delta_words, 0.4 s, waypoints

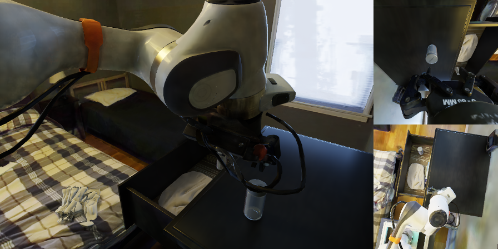R 128 300 420, 20 94 28, -78 -2 62, 88. Camera 438, 0 44 90, 100 1 0

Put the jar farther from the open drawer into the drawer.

R right 18 down 1 near 54 tipnear 1 tipright 1
